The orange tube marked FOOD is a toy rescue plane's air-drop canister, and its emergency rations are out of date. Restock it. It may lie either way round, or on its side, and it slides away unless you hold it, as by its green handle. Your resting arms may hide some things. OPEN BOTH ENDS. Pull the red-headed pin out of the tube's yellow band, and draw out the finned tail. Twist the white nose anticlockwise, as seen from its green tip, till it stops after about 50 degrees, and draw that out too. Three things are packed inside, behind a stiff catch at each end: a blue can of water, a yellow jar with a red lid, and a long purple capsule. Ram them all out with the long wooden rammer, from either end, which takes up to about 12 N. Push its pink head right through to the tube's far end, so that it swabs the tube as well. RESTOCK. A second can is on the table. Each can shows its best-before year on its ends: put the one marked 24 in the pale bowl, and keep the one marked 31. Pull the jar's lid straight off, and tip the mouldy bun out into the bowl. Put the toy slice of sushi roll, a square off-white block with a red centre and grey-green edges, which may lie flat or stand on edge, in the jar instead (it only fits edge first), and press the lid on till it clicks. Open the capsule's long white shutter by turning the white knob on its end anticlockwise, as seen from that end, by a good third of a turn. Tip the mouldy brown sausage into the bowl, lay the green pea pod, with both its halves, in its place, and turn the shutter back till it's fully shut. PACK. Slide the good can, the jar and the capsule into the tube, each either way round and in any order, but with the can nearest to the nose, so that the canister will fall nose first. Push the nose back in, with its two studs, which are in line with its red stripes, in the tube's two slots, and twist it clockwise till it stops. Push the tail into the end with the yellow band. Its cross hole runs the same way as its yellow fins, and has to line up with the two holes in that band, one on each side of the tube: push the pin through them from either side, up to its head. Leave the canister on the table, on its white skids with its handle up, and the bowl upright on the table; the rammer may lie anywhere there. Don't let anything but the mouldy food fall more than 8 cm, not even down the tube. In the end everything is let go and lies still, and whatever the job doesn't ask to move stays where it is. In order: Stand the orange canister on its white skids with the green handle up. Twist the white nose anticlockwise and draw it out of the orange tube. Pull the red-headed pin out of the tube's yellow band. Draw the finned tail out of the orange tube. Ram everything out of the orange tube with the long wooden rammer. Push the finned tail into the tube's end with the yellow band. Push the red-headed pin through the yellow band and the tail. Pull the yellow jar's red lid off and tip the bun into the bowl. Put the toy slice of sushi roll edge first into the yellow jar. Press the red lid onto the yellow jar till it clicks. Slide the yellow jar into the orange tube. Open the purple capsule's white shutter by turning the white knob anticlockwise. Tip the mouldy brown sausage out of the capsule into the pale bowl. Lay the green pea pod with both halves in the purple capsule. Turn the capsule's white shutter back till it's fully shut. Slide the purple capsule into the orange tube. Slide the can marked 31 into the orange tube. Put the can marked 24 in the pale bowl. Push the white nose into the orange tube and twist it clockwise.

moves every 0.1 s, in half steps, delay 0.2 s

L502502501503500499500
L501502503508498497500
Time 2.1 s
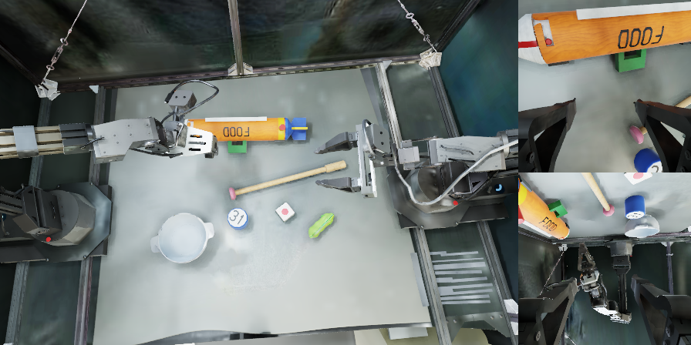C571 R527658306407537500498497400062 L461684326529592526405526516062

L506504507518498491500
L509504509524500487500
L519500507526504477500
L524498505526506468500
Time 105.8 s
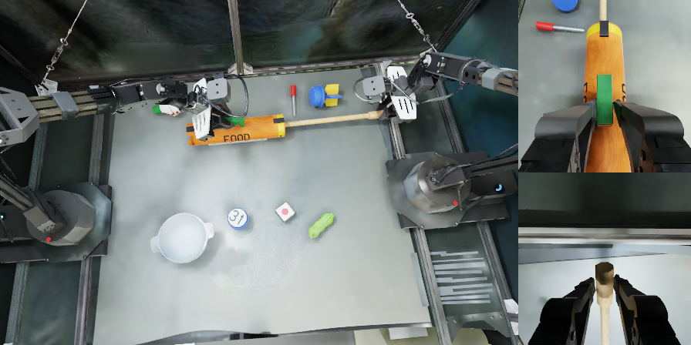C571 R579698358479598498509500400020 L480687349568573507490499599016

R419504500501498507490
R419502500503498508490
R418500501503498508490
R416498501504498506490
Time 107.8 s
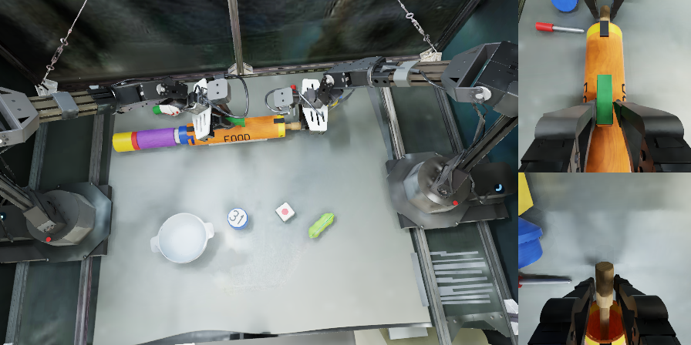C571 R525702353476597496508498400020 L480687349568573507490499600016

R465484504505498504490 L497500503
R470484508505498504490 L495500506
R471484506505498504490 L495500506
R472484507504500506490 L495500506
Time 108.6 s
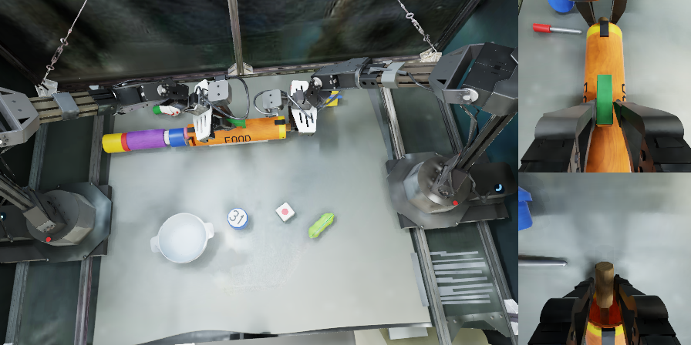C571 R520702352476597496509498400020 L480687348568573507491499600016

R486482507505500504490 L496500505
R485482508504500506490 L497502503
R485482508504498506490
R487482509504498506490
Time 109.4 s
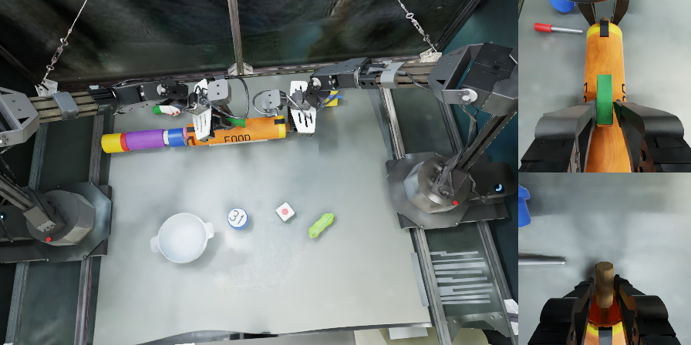C571 R519702351476597496509498400020 L480687348568573507490499600016

R487484509504500506490
R487484509505500504490
R487484509505500504490
R487484509505498504490
R487484509504498506490
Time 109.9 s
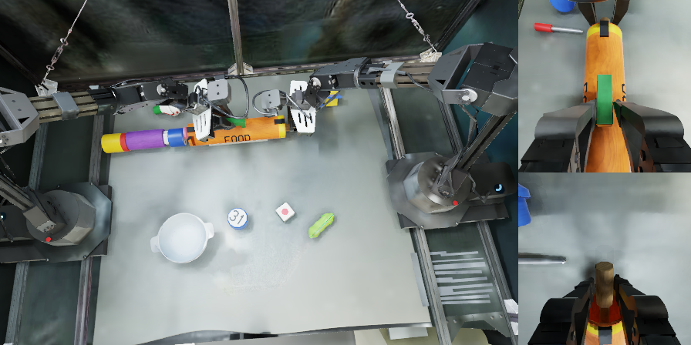C571 R519702351476597496509498400020 L480687348568573507490499600016

R488484508504498506490
R498482510504498506490
R510484511505498504490
R538484518505500504490
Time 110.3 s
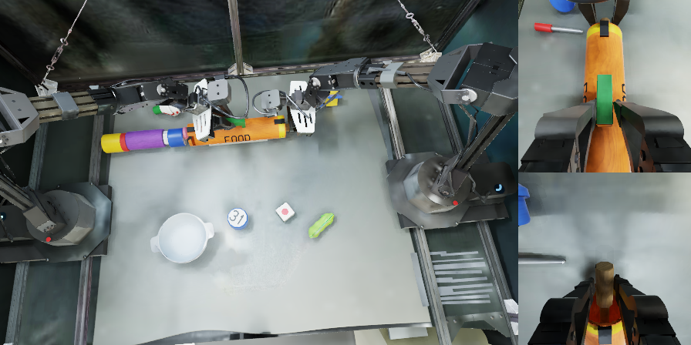C571 R519702351476597496509498400020 L480687348568573507490499600016

R561482520506500505490
R574480526506502507490
R579482524506502507490
R577484520505502504490
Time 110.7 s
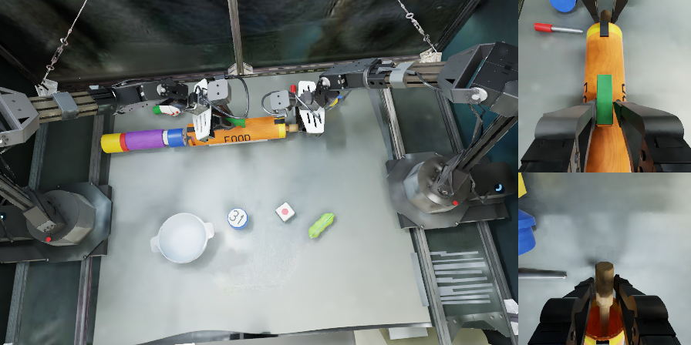C571 R528702352476597496510498401020 L480687348568573507490499600016

R578486517
R578486517
R580488517
R583488516
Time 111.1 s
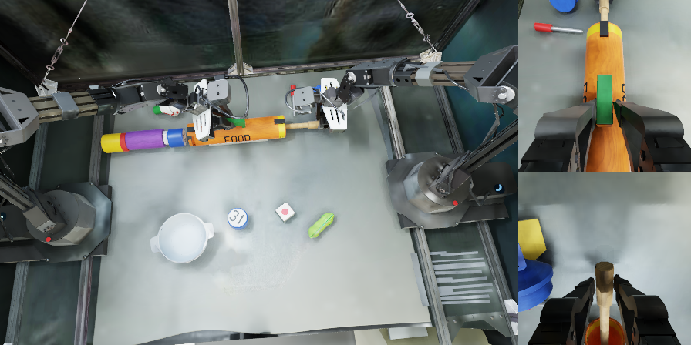C571 R543702354475597496510499401020 L480687348568573507490499600016

R584486515
R580486513
R581486516503502499490
R582484514
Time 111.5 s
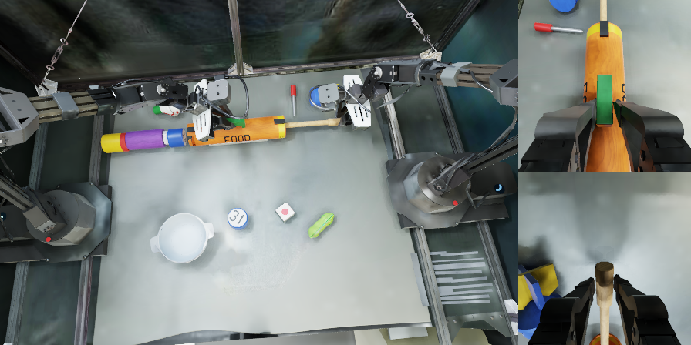C571 R557701356475597497510499401020 L480687348568573507490499600016

R582484514503502497490
R584484513
R585484511503502497490
R584484510504502495490
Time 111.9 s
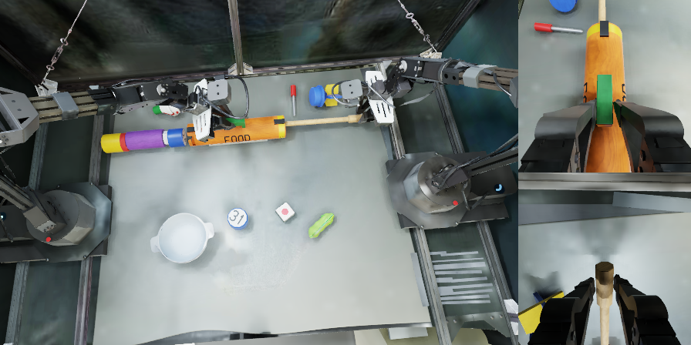C571 R573699358477597497510500400020 L480687348568573507490499600016

R582484509
R583484507502500496490
R565488506
R557490505
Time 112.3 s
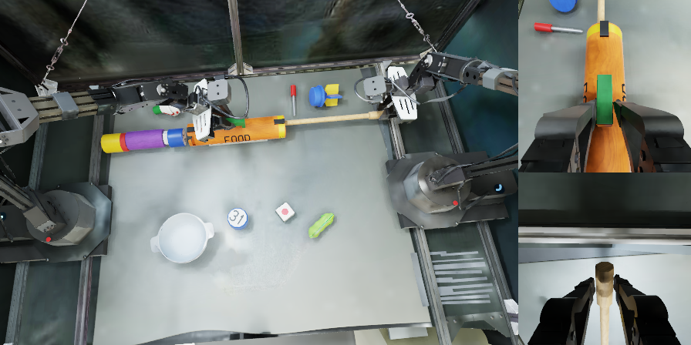C571 R585697359478598498509500400020 L480687348568573507490499600016

R555488506
R547488502501498498490
R535486501501496498490
R512482497503486499490
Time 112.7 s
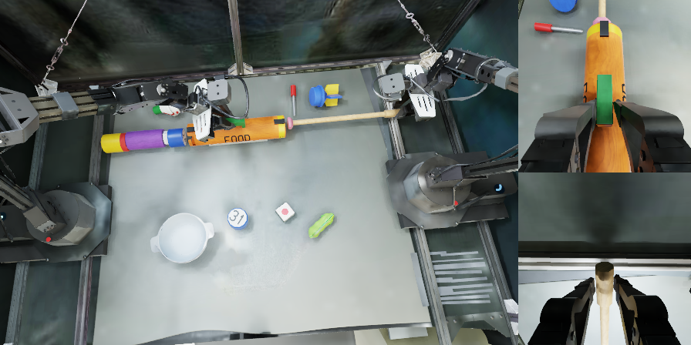C571 R595696359479598498509499400020 L480687348568573507490499600016

R498478495504478502490
R486474487504468502490
R478472481502462501490
R470472475501456503490
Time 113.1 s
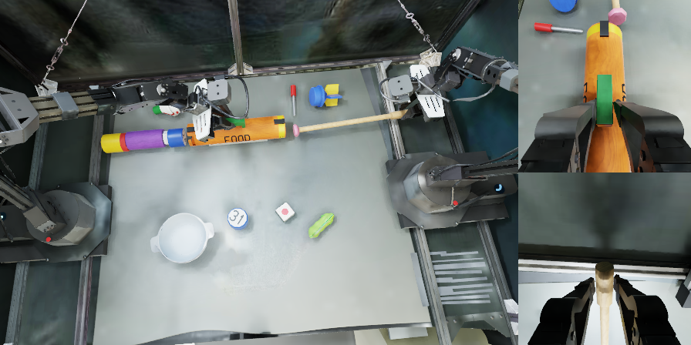C571 R595693356479598495520499402020 L480687348568573507490499600016

R468474474501452503490
R468478474501452503490
R469482472501452503490
R468488474501454503490
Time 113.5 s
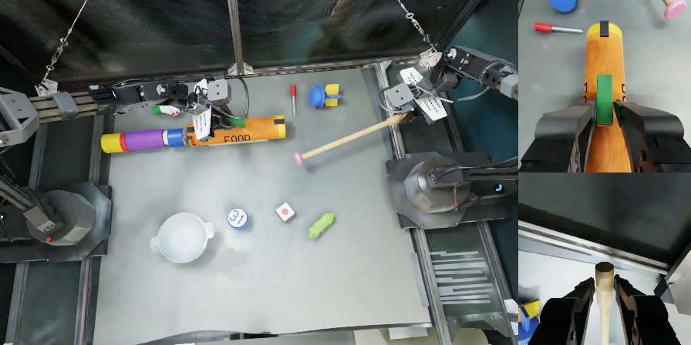C571 R590690351480597488546498411020 L480687348568573507490499600016

R469492472499454502490
R471502473499452502490
R471510471499452502490
R473522472498452504490
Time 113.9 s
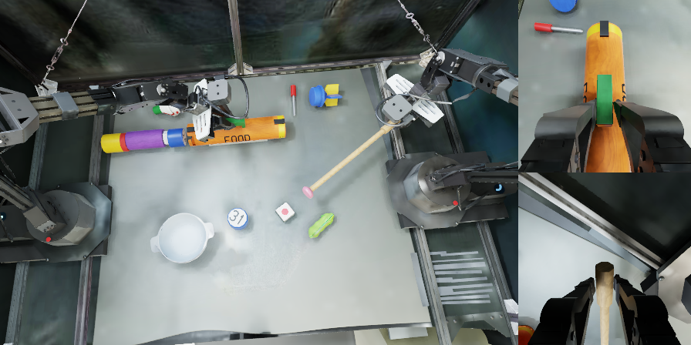C571 R584689346483597482569499428020 L480687348568573507490499600016

R476532471497452503490
R481542476497456503490
R484546477497462501490
R490534484499474502490
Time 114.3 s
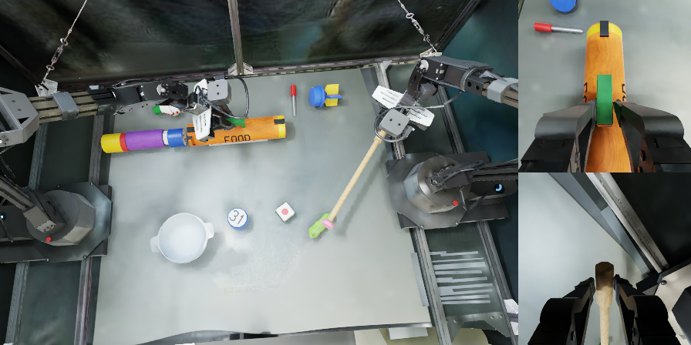C571 R579694341487596477587500451020 L480687348568573507490499600016

R494530489499482502490
R497530492498486499490
R496528494498488499490
R499522493500490500490
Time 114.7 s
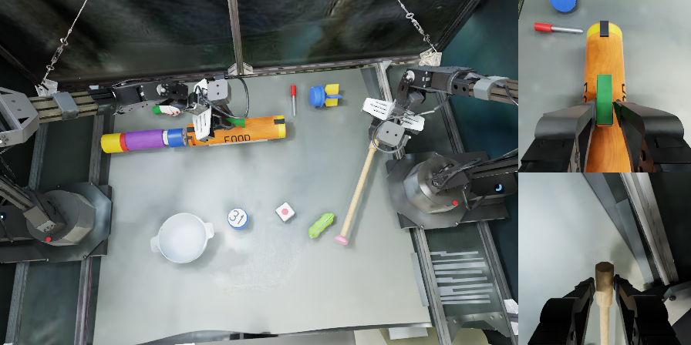C571 R577700339489596475593500463020 L480687348568573507490499600016

R501514494500492500490
R503514495
R503516495
R503518495
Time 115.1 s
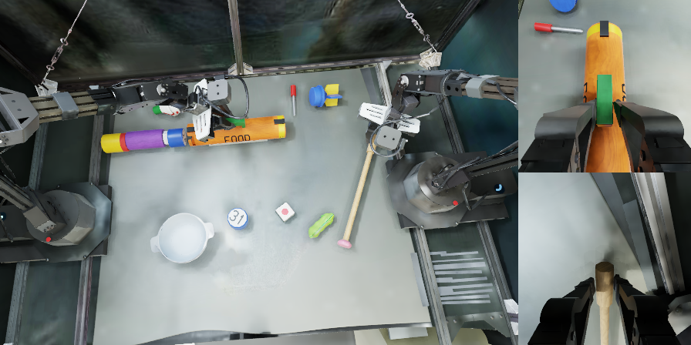C571 R577703339490596475594501465020 L480687348568573507490499600016

R502514496
R502510496
R502510496
R503506495
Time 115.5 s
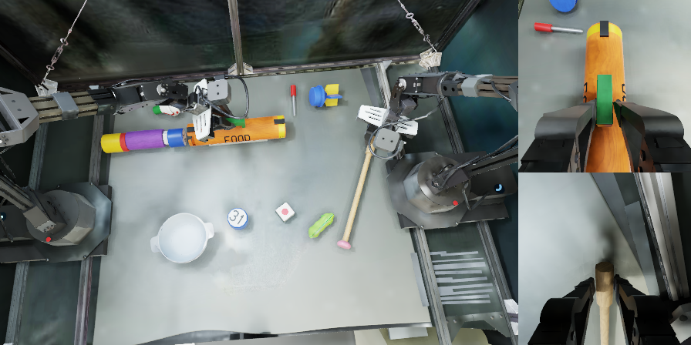C571 R576705339490596475594501465020 L480687348568573507490499600016

R504504495
R504504495
R503504495
R502504496
R502504496
R502504496
R502504496
R503504497
R502504496
R502502496
R502504496
R502504496
R504504495
R502502496
R503504495
R502504496498496499523
R503504497498496499523
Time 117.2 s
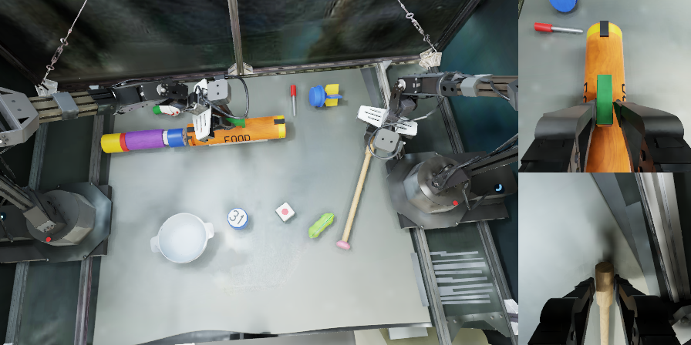C571 R576706339490596475594501466020 L480687348568573507490499600016

R502502496498496499517
hold
hold
hold
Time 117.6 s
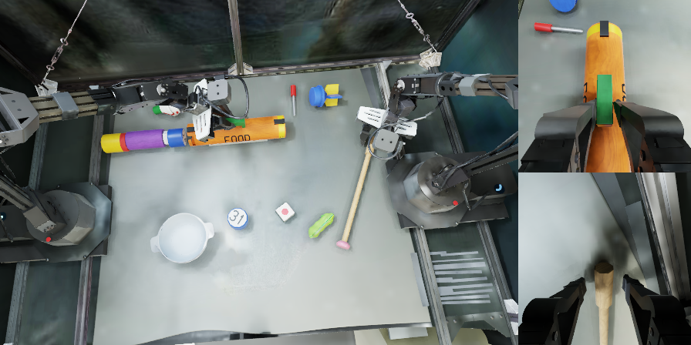C571 R576706338491596474594500466042 L480687348568573507490499600016

hold
hold
hold
hold
R502498501 L500498500
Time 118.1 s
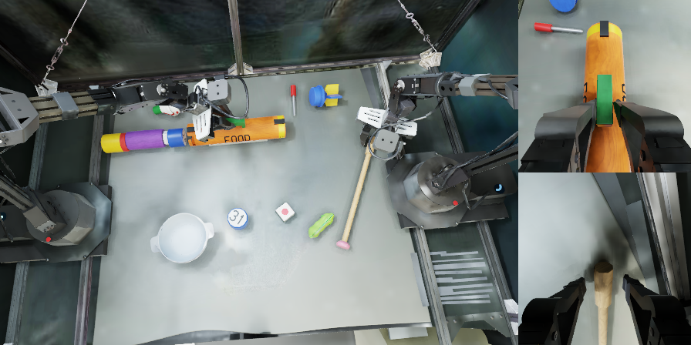C571 R577706338491596474594500467042 L480687348568573507490499600016

R502484505 L506486496
R502470510 L510480492500502500490
R501450521502504505500 L524468481
R503436528505510509500 L539456468505506498490
R500440533506518516500 L555456448506506496490
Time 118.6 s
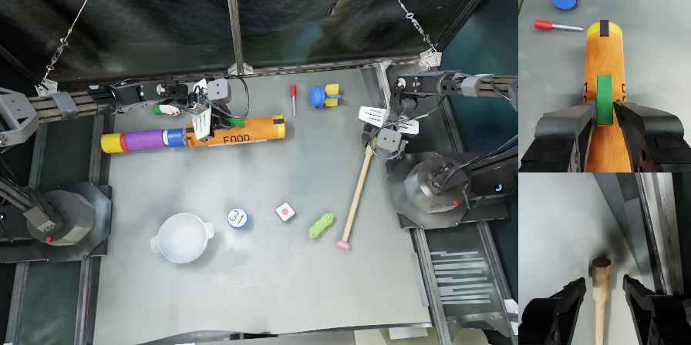C571 R577702338491596472595499469042 L480686348567574507489500599016

R495448535508522521500 L565458435505506494490
R494466528506518516500 L552464456505504494490
R491476529508520521500 L551466457505502494490
R487478533510524527500 L554468455505500494490
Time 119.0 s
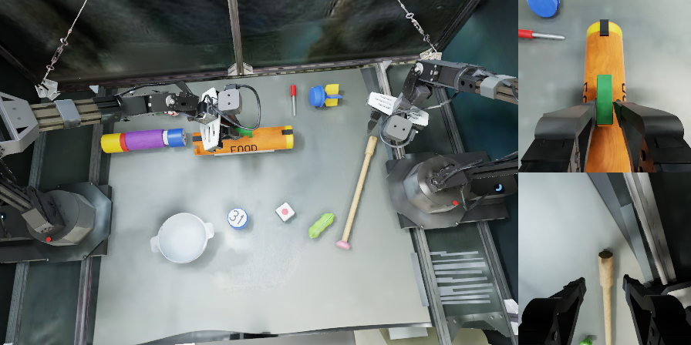C571 R578694342480595476591509460042 L487684337566575504493501600016

R493482530508524521500 L547472460505500494490
R491486529507526523500 L545476459505504494490
R486488531507528528500 L540480466503502493490
R484488539509534533500 L534488478503500493490
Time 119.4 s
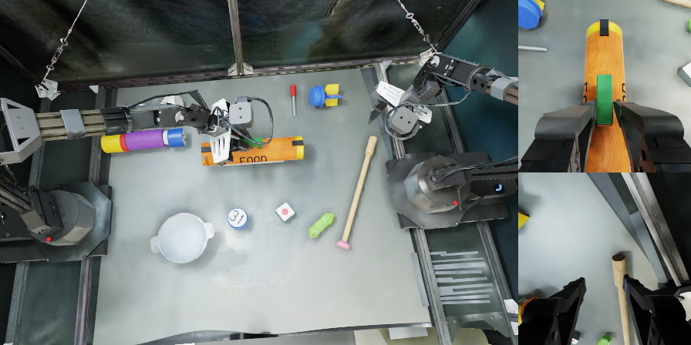C571 R575691346465592483584523451042 L493683330566575505493500600016

R483490541508536535500 L526500486
R482494543508536535500 L520512494
R481496542508536535500 L513520500
R480500544508538535500 L510518498
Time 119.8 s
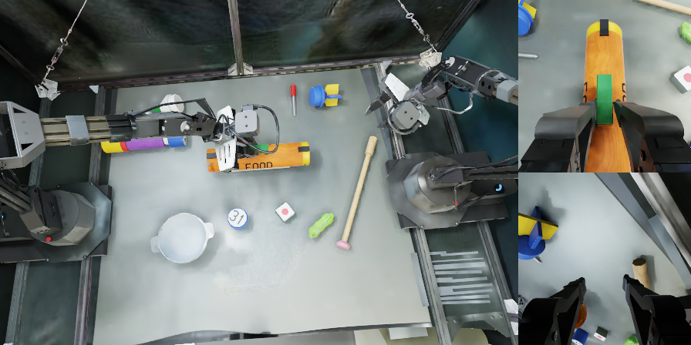C571 R572689353445584496568541440042 L496684327567574506493499600016

R478502543506538536500 L506518496
R477504545506538536500 L506508496
R476504546506538536500 L506504496
R474506545504538535500 L504504495
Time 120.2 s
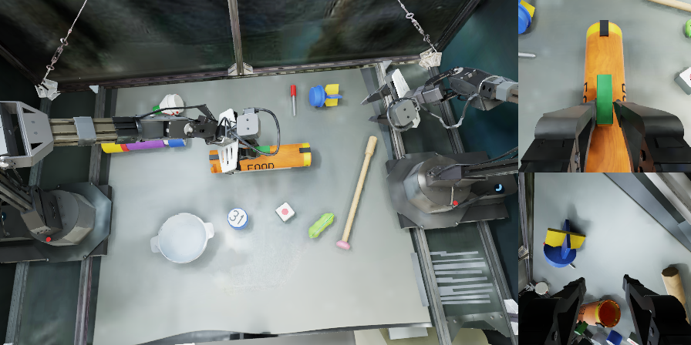C571 R568690359430570511546557432042 L497687328568573506492499600016

R474508541503538537500 L504504495
R485506528500528524500 L504502495
R486504525500524520500 L504504495
R484506521501520518500 L504502495
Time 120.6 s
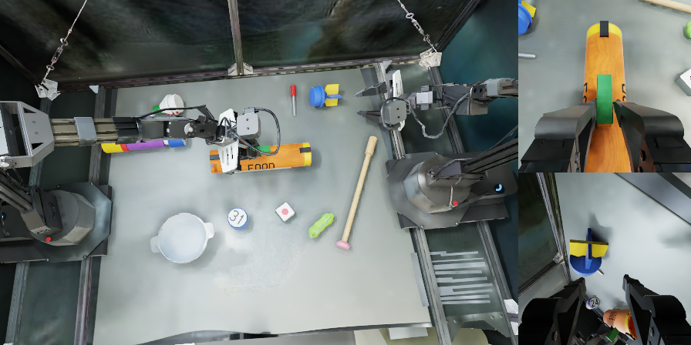C571 R563691366421555527522567429042 L497687328569573506492499600016

R483506518499518517500 L504502495
R486506516498514514500 L504502495
R488506512499512511500 L504504495
R489506510498510508500 L502504496
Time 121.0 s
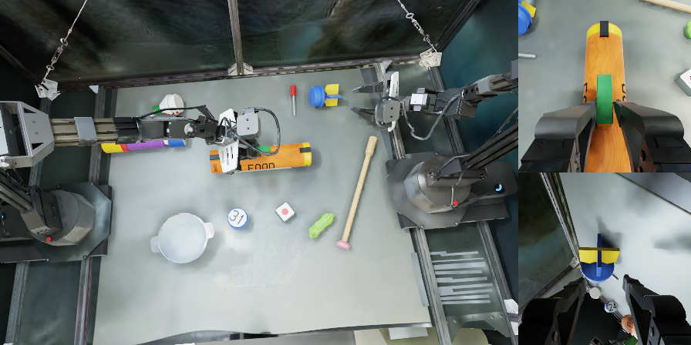C571 R561692369420548535510569428042 L497687328569572506492499600016

R488506508499508506500 L502504496
R490506507499508506500 L502504496
R494504504498506504500 L502504496
R497502503 L502504496
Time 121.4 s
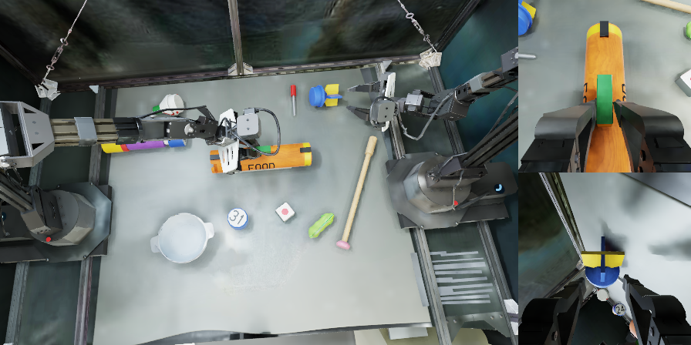C571 R558693371419545539505570429042 L497687328569572507492499600016

L501504498
L502504496
hold
L501504498
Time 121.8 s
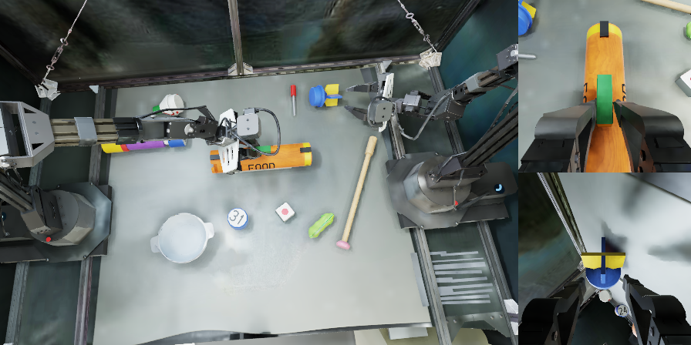C571 R558694371420544540503570429042 L497687328569572507492499600016

hold
L499504497
L499504497
hold
L499504497
L499504497
L499504497
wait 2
L501506498
L501508498
L501508498
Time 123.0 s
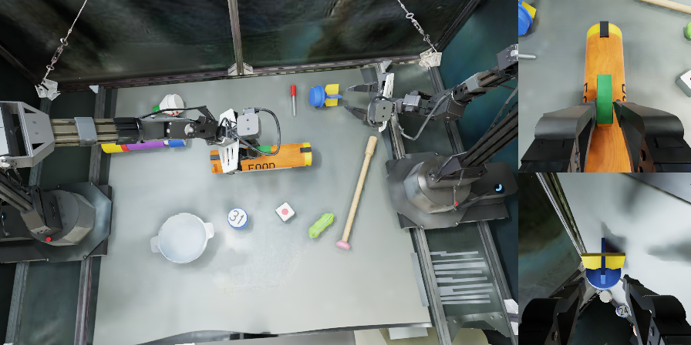C571 R558694371420544540503569428042 L497687328569572507492499600016

L499508497
L499506497
L499508497
L499508497
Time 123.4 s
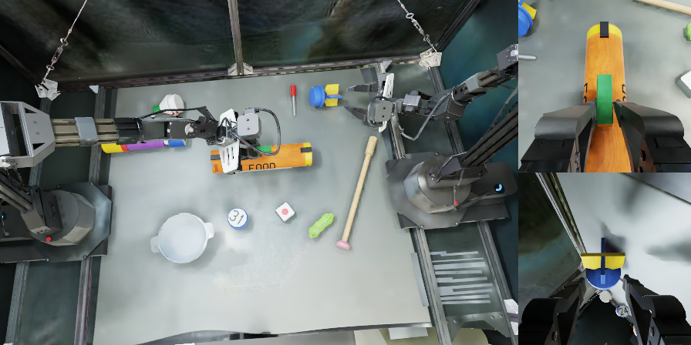C571 R558694371420544540503569428042 L497687328569572507492499600016

L499508497
L499506497
L499506497
L499506497
L499506497
L499506497
L499506497
L499506497
L499506497
L499506497
L499506497
R492502503500500500489 L500504496
R485506508499500502489 L502504496
R476512513499500502493 L505502498
R475512517 L505502498502502501490
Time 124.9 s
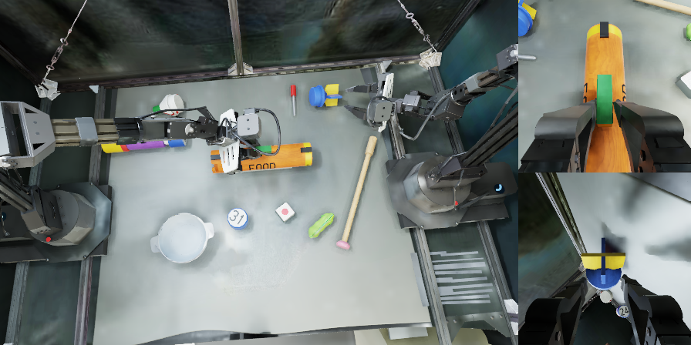C571 R557694371420544540502569427032 L498687328569572507492499600016

R475508517 L505502498
R480508515 L503504497
R485506513 L503502497
R488506512 L502502496
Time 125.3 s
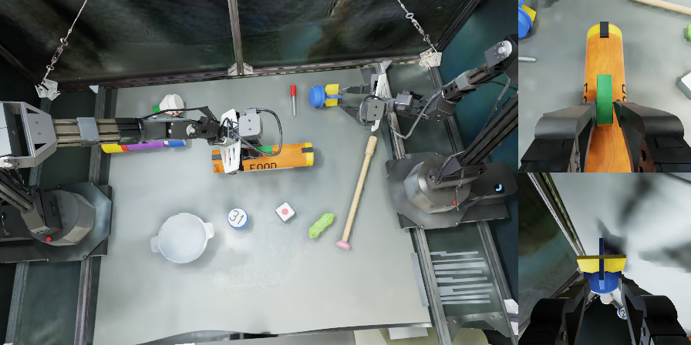C571 R553696373420544540502568427031 L498687328569572507492498600016

R487506514 L503502499
R485506513 L502502496500502500490
R486504511 L502502496
R491502509
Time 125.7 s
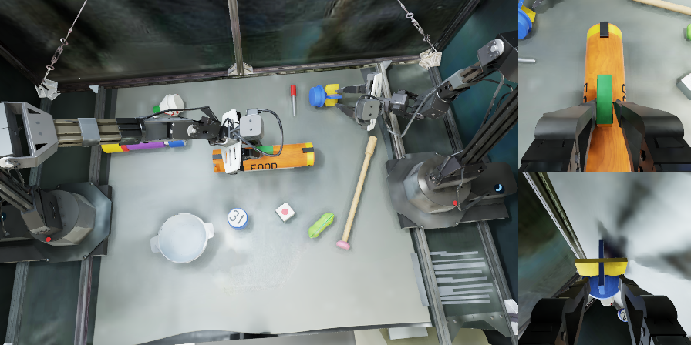C571 R551698374420544540501568427031 L499687328569572507492498600016

R494502508
R496500509
R497500505
R497500505
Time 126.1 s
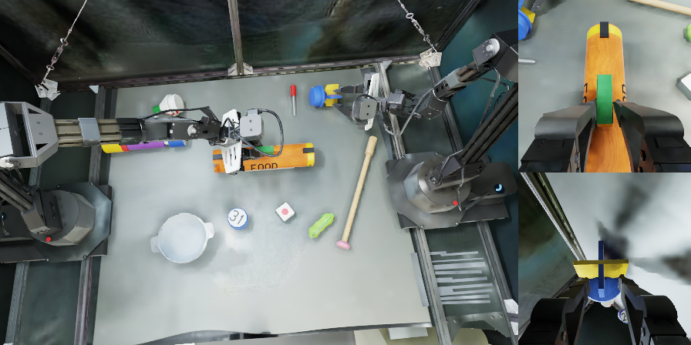C571 R550698375420544540501568427031 L499687328569572507493498600016

R497498505
R497498505
R497498505
R497498505
R497498505
R497498505
R498500504
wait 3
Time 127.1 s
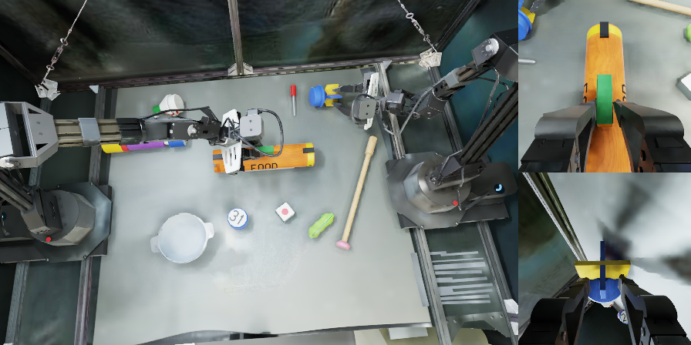C571 R550698375420544540502569428031 L499687328569572507493498600016

hold
R499498502500500500469
R499498502500500500469
R500498500500500500483
R501502498500498500495
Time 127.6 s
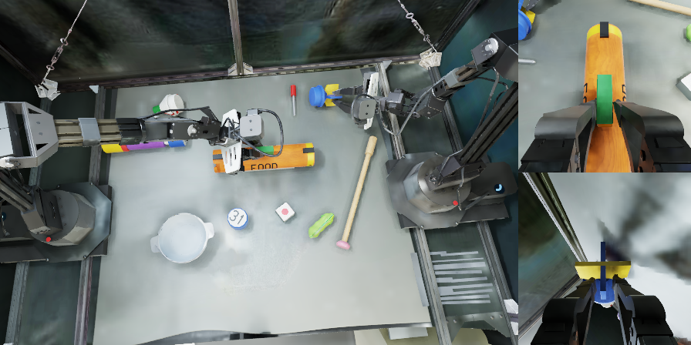C571 R550698376420544540502569428006 L499687328569572507493498600016

R501502498500498500495
R501500498500500500495
hold
hold
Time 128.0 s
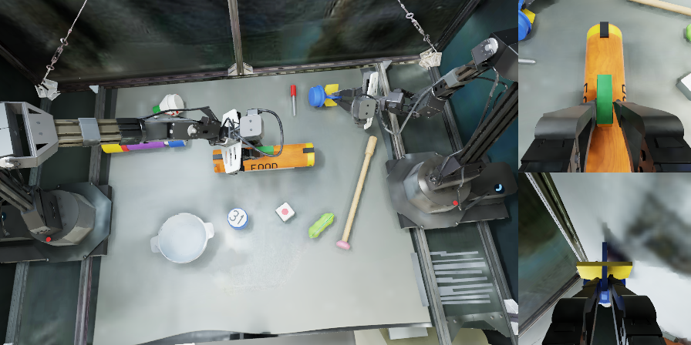C571 R550698375419544540502570428006 L499687328569572507493498600016

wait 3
R501500498
R501488498
R500474496
R499458488494498499495
R500448480487496499495
R506452463480496495495
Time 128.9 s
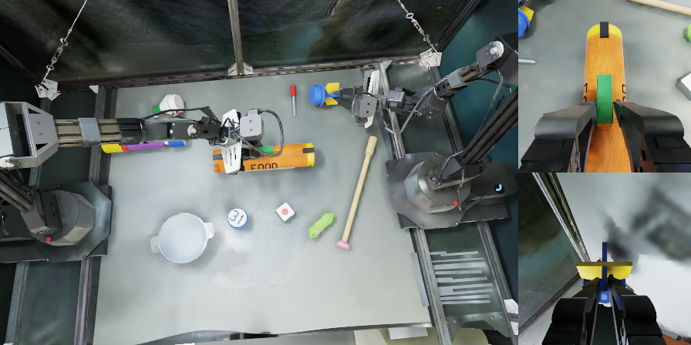C571 R550694375420544540502568427006 L499687328569572507493498600016

R514460451475498493495
R522478438470500488495
R529494428467500487495
R523502445476500489495
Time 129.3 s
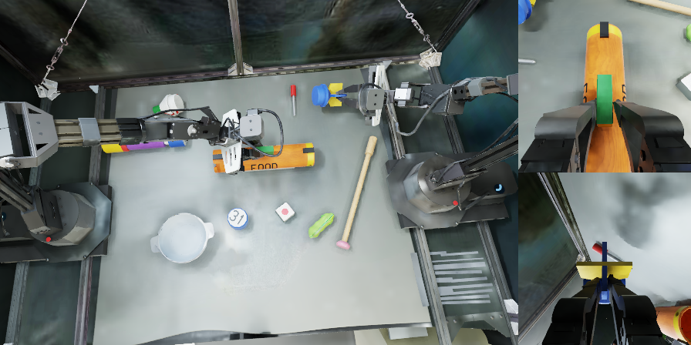C571 R551687367420552531504555417006 L499687328569572507493498600016

R523512447478500490495
R521520435474500490495
R521520437474500490495
R518522433472500489495
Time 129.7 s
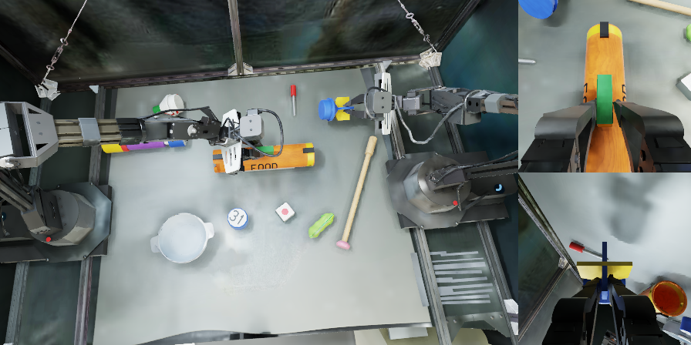C571 R555688356424561522507540409006 L499687328569572507493498600016

R514526427467500489495
R509524434471500491495
R498522437474498490495
R490520445474498490495
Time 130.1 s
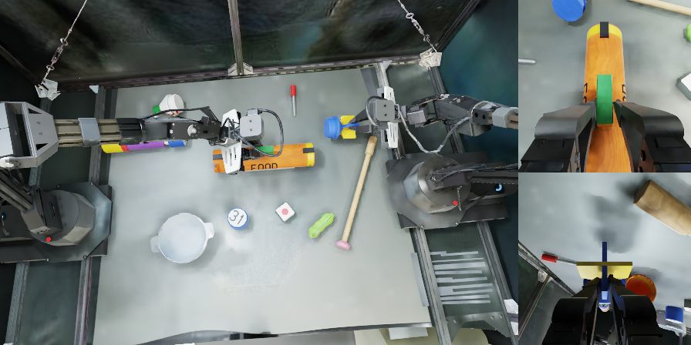C571 R558691344428568511507523403006 L499687328569572507493498600016

R488518450477498492495
R493514468485498495495
R490510478486500496495
R487508481488502497495
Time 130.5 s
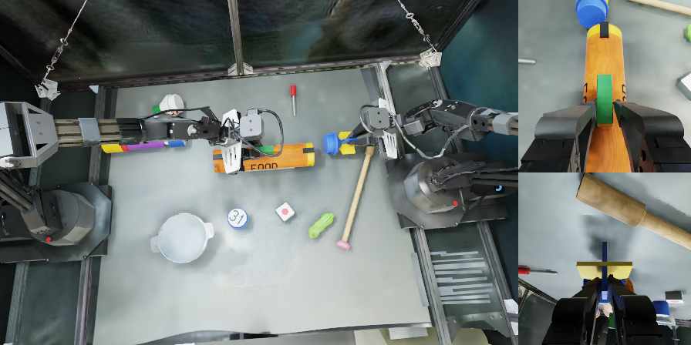C571 R556694336431572502509510401006 L499687328569572507493498600016

R485508480489500495495
R484506486491500496495
R489506490493500497495
R486502496
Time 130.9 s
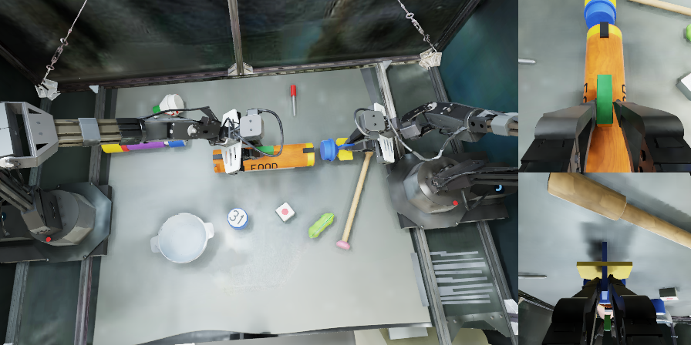C571 R554695332432574497508504400006 L499687328569572507493498600016

R483502499496500498495
R480500500
R485498504
R490498507
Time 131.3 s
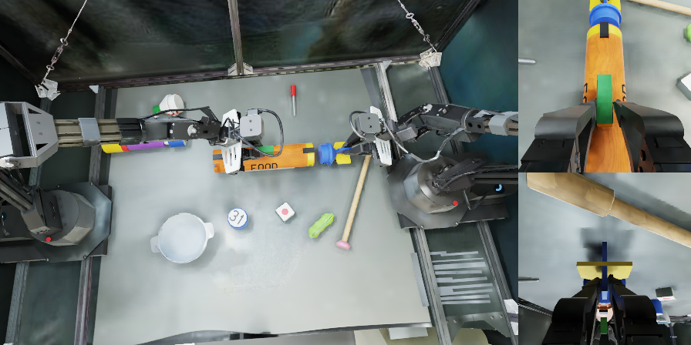C571 R552696330433574496508502400006 L499687328569572507493498600016

R492498507
R495500506
R495498506
R495498506
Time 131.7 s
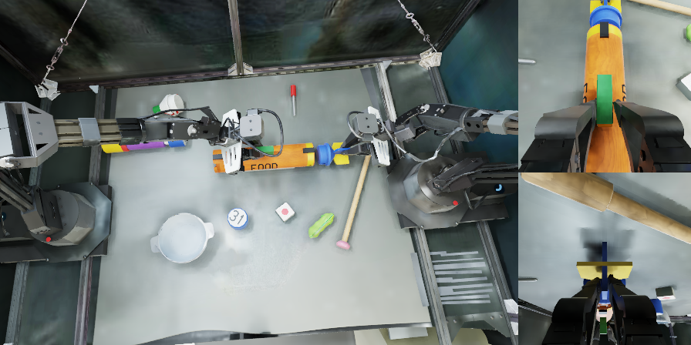C571 R552696330433574495508501400006 L499687328569572507493498600016

R495498506
R495498506
R495498506
R495498506
R495498506
R495498506
R495498506
R495498506
R495498506
R495498506
R495498506
R496498505
R496500505
R496500505
R496500505
R497500503
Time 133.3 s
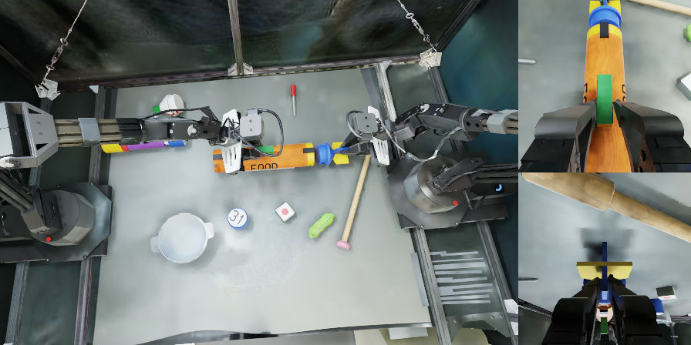C571 R552696331433574495508501400006 L499687328569572507493498600016

R497498503
R497500503
R497500503
hold
R497498503
R497498503
R494498504
R492498503
R485498504498500499495
R479498503
R472498503
R468498503498500499495
